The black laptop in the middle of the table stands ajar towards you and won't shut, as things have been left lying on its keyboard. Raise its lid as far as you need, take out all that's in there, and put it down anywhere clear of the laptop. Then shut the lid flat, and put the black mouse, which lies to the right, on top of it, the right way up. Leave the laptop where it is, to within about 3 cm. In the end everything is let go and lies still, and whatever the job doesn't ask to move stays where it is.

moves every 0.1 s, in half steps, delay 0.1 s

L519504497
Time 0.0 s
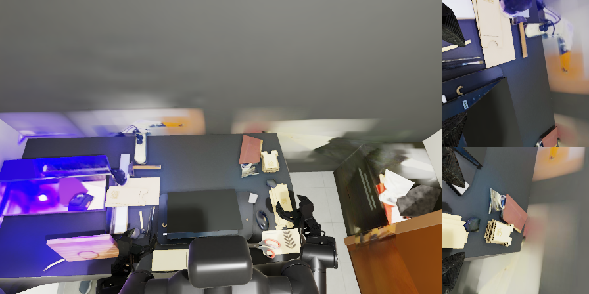C565 R576812334474557578595500532094e577764201 L413820296518561577598499479095e430747171

L539508493504502499500
L579516488508504497500e495472482
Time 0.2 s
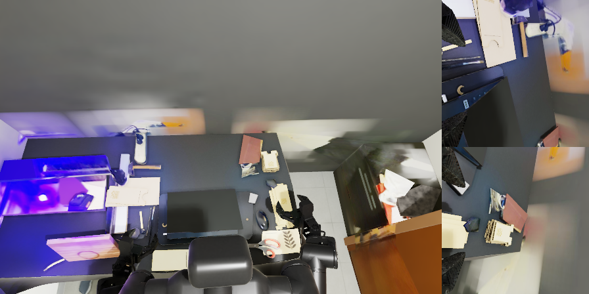C565 R576812334474557578595500532094e577764201 L415820296518560578598499478095e431747171

L599530479507504496500e489468481
L626540468506508494500
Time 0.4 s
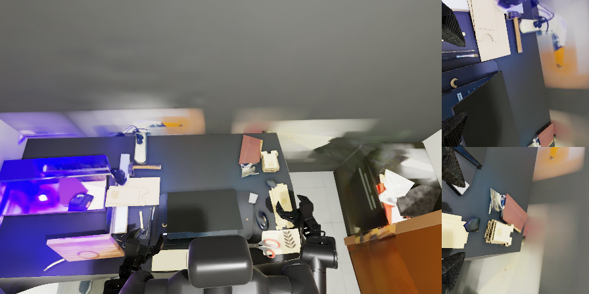C565 R576812334474557578595500532094e577764201 L423820296518557580597500478095e431745169

L631540469507506496500
L634540470508504494500e502494496
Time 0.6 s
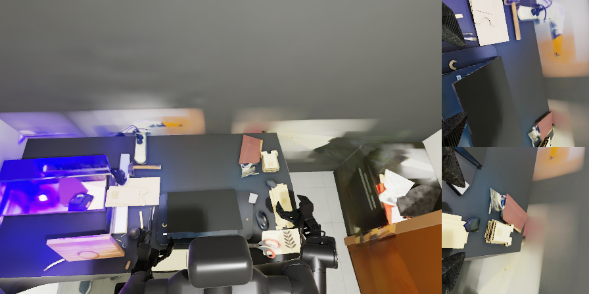C565 R576812334474557578595500532094e577764201 L435824294521554582597501475095e432743168

L632538471508504494500e488502503
L637542468507508496500
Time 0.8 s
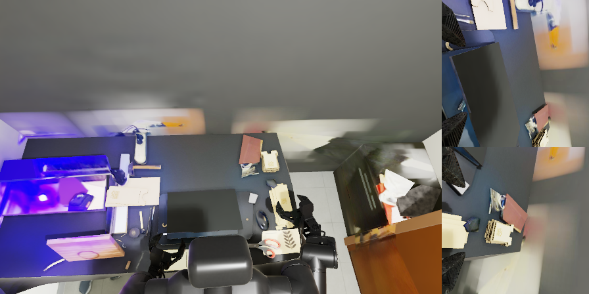C565 R576812334474557578595500532094e577764201 L448827292522550584597501475095e434743168

L636542476508508494500
L626550487510506493500e505546533
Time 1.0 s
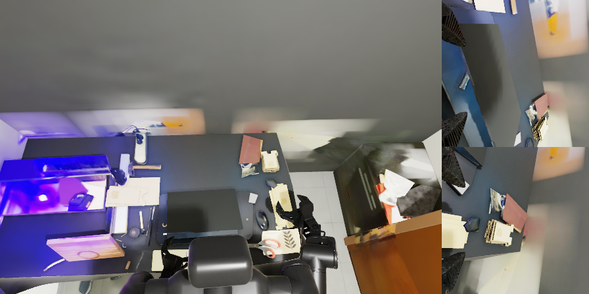C565 R576812334474557578595500532094e577764201 L461830289524547585596501472095e434745169

L617558491508506494500e495558547
L599558496508508497500
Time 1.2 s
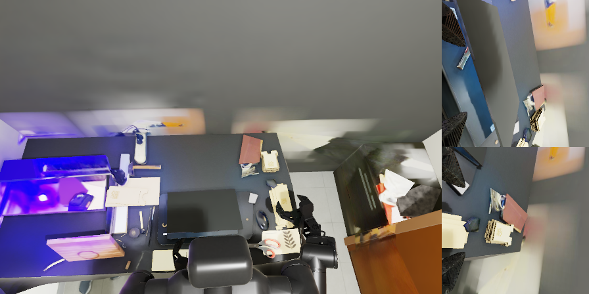C565 R576812334474557578595500532094e577764201 L473835288526544586596500471095e436749172

L580552501508506497500
L552540506e493544546
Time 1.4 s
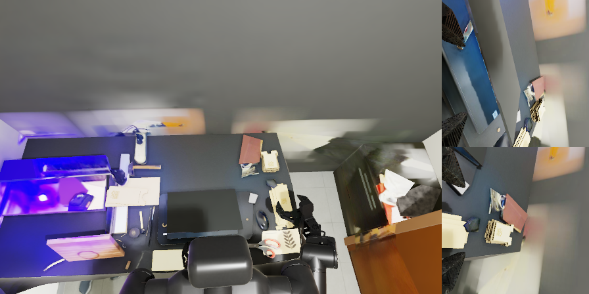C565 R576812334474557578595500532094e577764201 L482840288529541587595500468095e436754177

L535530505e476534540
L520514501
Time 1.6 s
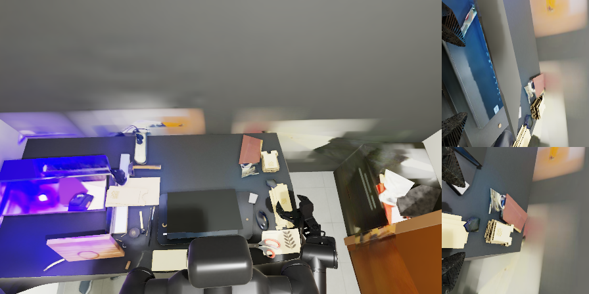C565 R576812334474557578595500532094e577764201 L486844288529540587595500469095e436758180

L511506498
L501504497
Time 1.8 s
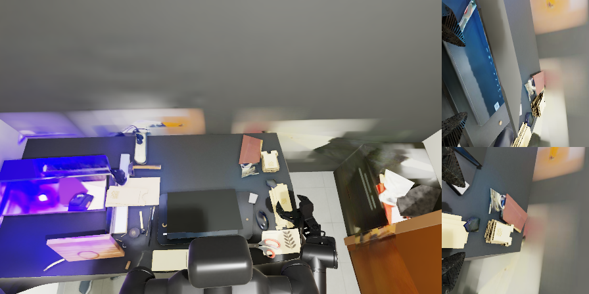C565 R576812334474557578595500532094e577764201 L488845288530539587595500468095e435760182

L499504498
L499504498
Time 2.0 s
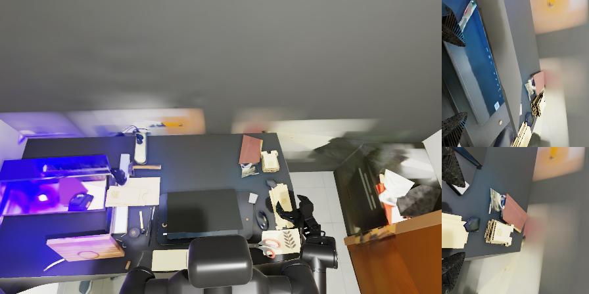C565 R576812334474557578595500532094e577764201 L488845288530539587595500468095e435760182

hold
hold
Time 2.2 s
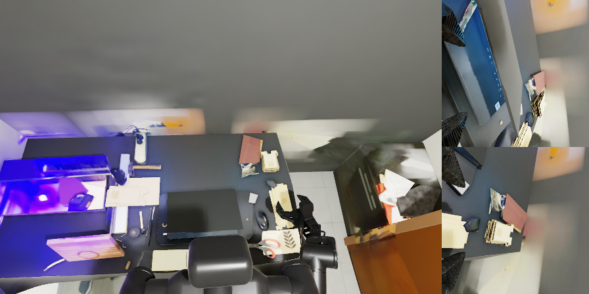C565 R576812334474557578595500532094e577764201 L488845288530540587595500468095e435760182

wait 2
L498502516
L499506530
L497506546e475526538
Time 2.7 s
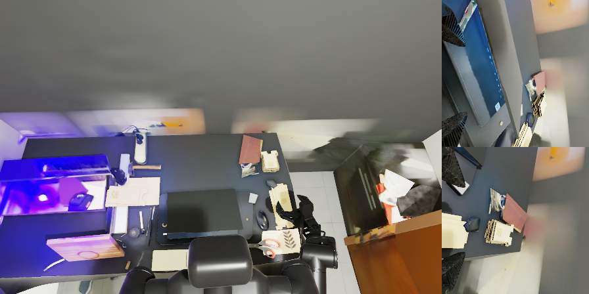C565 R576812334474557578595500532094e577764201 L488846290530540587595500468095e434761183

L496508551e468528546
L502500549
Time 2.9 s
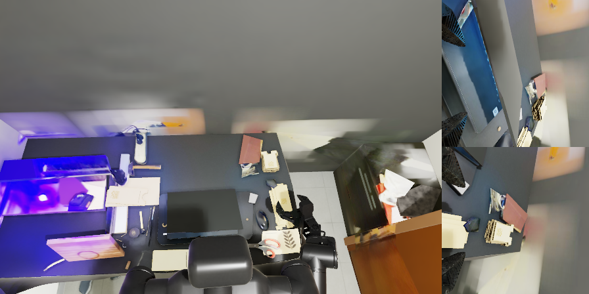C565 R576812334474557578595500532094e577764201 L487847294529540587595500468095e433763187

L503494544
L501472531e473504513
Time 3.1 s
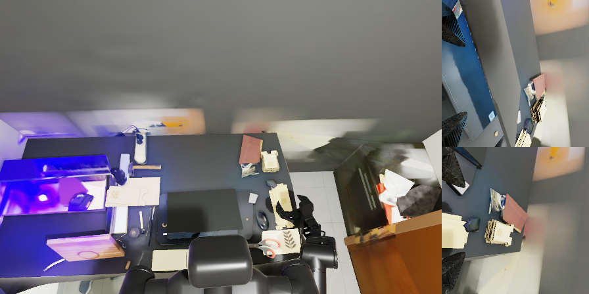C565 R576812334474557578595500532094e577764201 L487847298530540587595500468095e430765190

L501446526e461494502
L505426525
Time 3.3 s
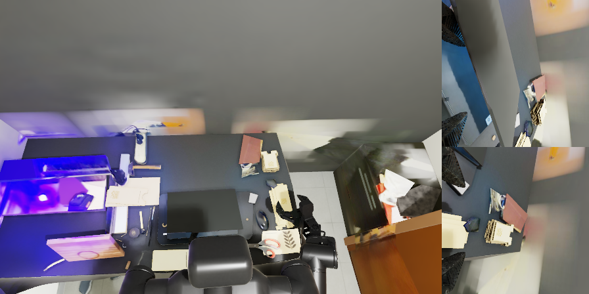C565 R576812334474557578595500532094e577764201 L486846301529542586595500468095e428765191

L505410533507500496500
L501388555509500496500
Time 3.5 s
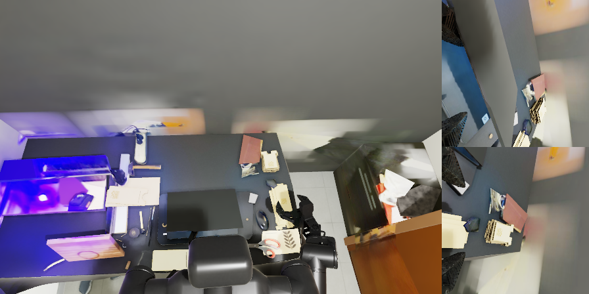C565 R576812334474557578595500532094e577764201 L487841302530542586594500467095e425763190

L498384564506500498500
L496380583508498497500
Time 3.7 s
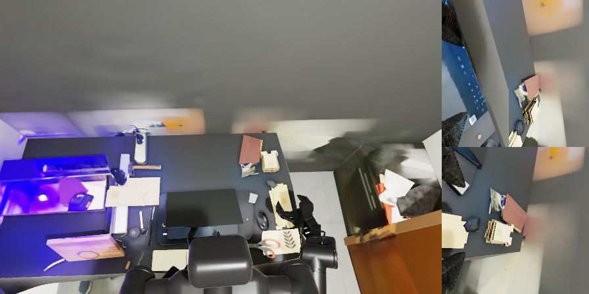C565 R576812334474557578595500532094e577764201 L487833306530542585594500467095e423762189

L495386593508498497500
L492396607508500497500e494530552
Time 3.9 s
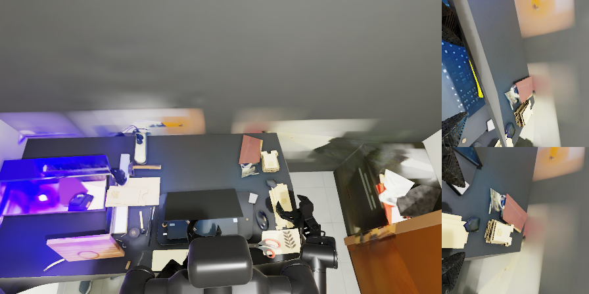C565 R576812334474557578595500532094e577764201 L486824312530543585594500467095e422763190

L490398618511498498500e495538568
L487410624512500499500
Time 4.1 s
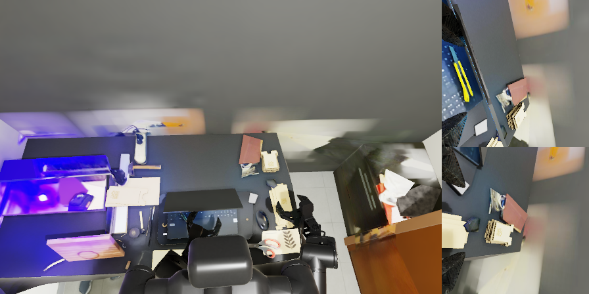C565 R576812334474557578595500532094e577764201 L486817321530543585594499467095e422766195

L487420627509498499500
L485436628509498499500
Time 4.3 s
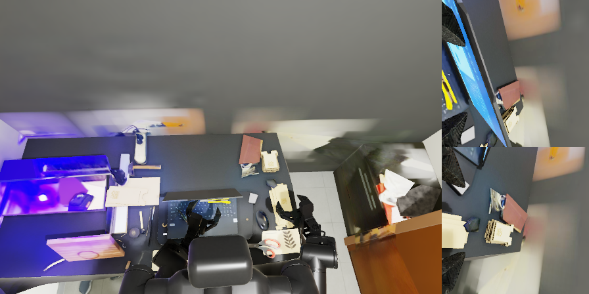C565 R576812334474557578595500532094e577764201 L485812331531543585594499466095e423770203

L484444627509498499500
L483468608504498499500
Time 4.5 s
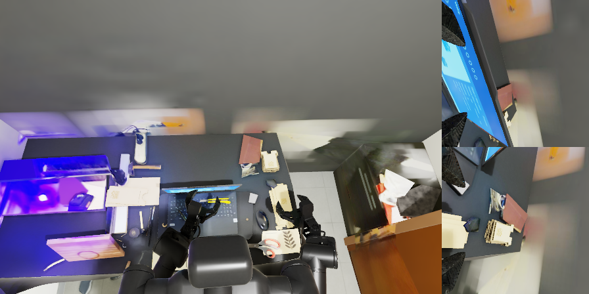C565 R576812334474557578595500532094e577764201 L485807343531541586594499466095e425773212

L485478592e494512584
L489486566e485504563
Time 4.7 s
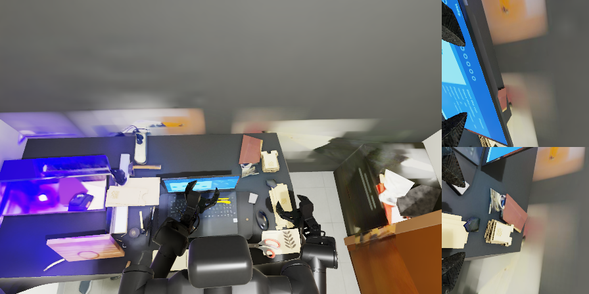C565 R576812334474557578595500532094e577764201 L484805352531541586594499467095e426775220

L490490546
L494494523
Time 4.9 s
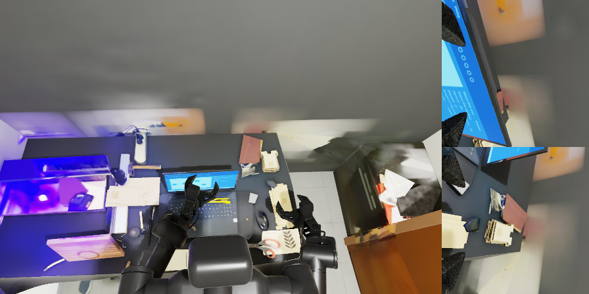C565 R576812334474557578595500532094e577764201 L483805358530540586594499467095e425776226

L497496509
L498496504
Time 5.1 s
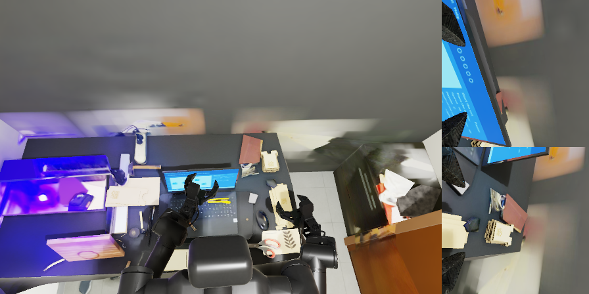C565 R576812334474557578595500532094e577764201 L483805359530540587594500467095e425776227

L498496504
L498496504
L498496504
L498496504
L498496504
hold
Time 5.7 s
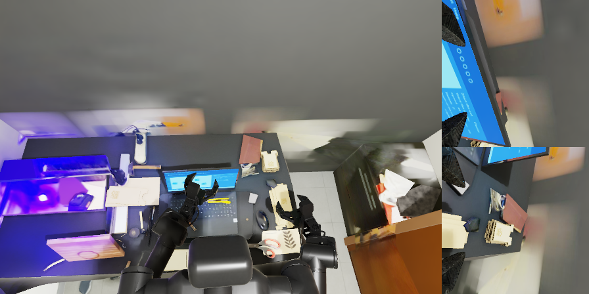C565 R576812334474557578595500532094e577764201 L482804360530540587594500467095e425776227

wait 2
L501502480497498502500
L501504463491496504500
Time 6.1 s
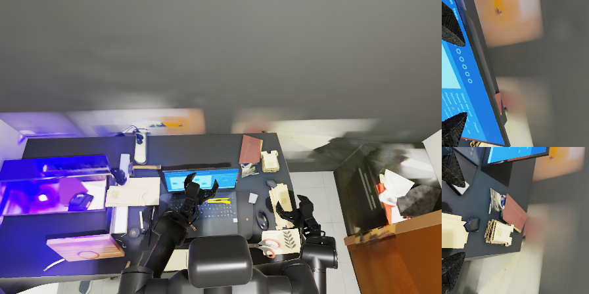C565 R576812334474557578595500532094e577764201 L482804360529540587595500468095e425776227

L506512423481496503500
L505518397473496503500e497494456
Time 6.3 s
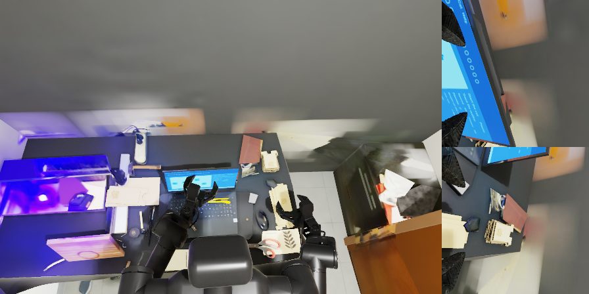C565 R576812334474557578595500532094e577764201 L481805355527545585595501470095e425776225

L494534381468494507500e497492446
L483542379467492508500
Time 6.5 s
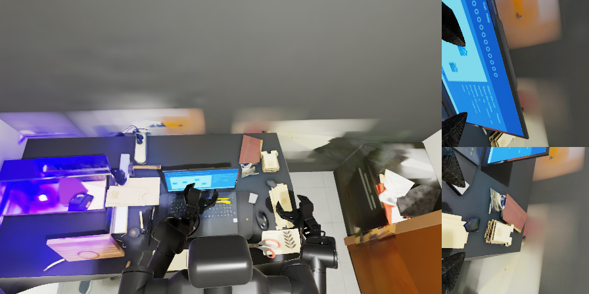C565 R576812334474557578595500532094e577764201 L481808345523554581596500472095e426775220

L480546381466492506500
L478544385468492507500
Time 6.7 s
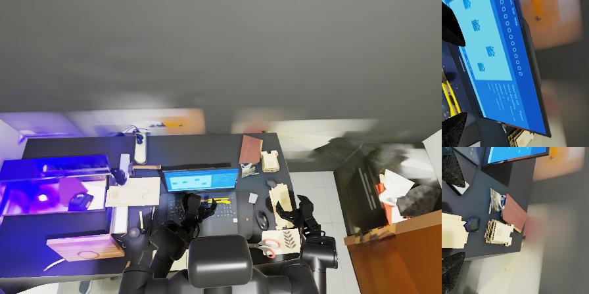C565 R576812334474557578595500532094e577764201 L478813333519564575597500475095e427775215

L478536404475494505500e506488455
L486532415478496503500e501490466
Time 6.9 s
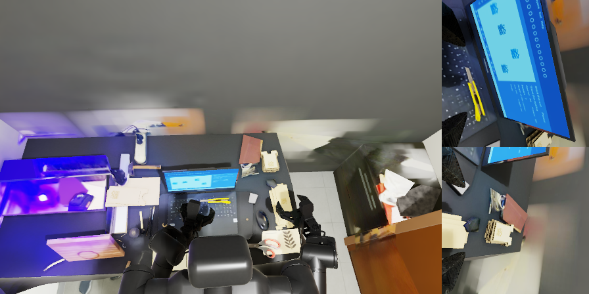C565 R576812334474557578595500532094e577764201 L476818323515572568598500478095e429774210

L486522444483496504500
L496514459489498502500
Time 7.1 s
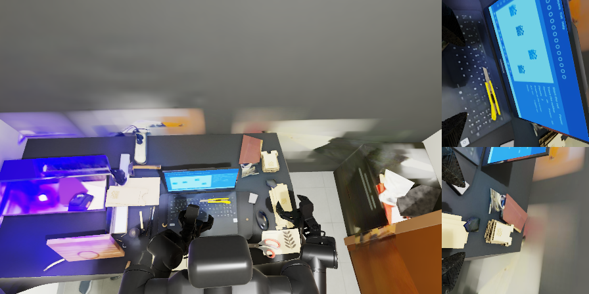C565 R576812334474557578595500532094e577764201 L473821316513577563598500480095e429773207

L503502479e491496494
L503500486e487498499
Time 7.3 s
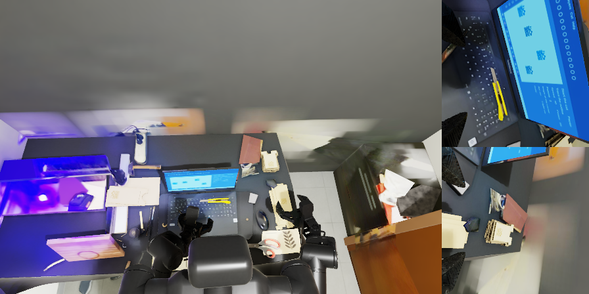C565 R576812334474557578595500532094e577764201 L473822313512578561598500481095e430773206

L501500494
L502500496
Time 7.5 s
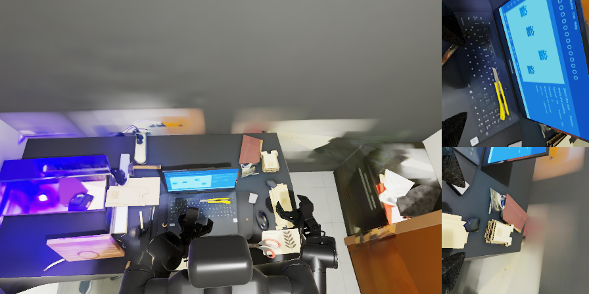C565 R576812334474557578595500532094e577764201 L473822312511578561598500481095e429772206

L504500495
L504500495
L504500495
L504500495
L503498498
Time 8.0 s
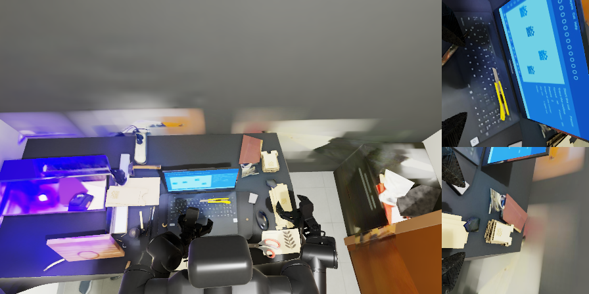C565 R576812334474557578595500532094e577764201 L473822312511579561598500481095e428772206

hold
hold
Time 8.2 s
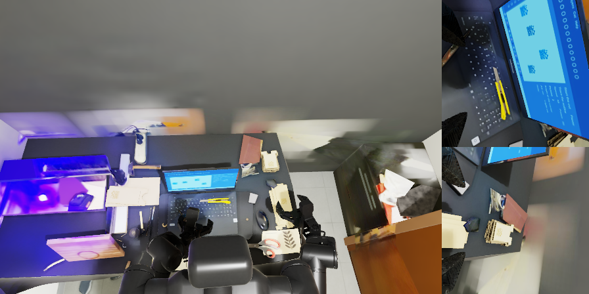C565 R576812334474557578595500532094e577764201 L473822312512579561598500481095e428772205

hold
R484508501499492498460 L496506501497492499460
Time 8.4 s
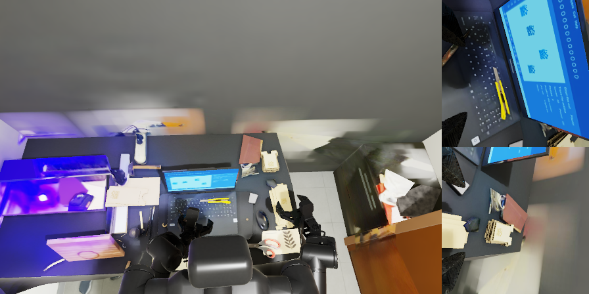C565 R576812334474557578595500532094e577764201 L473822312512579561598500481095e429772205

R465514502499486496460 L490514500496484498460
R433528504497474492462 L478532496492468498460
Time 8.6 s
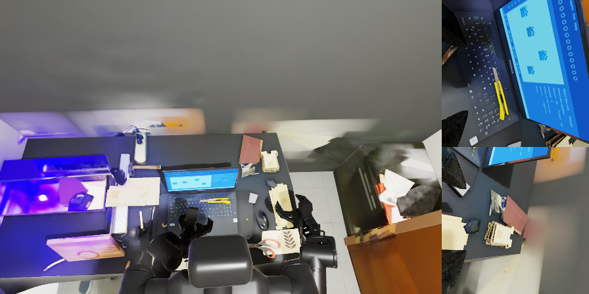C565 R574813334472557577594499535083e579764202 L473822312510579561599499484086e431772205

R408536504495464489476e562490535 L466548492487456499463e555500485
R391542506494456487492e570492554 L467554491485448496480e559500491
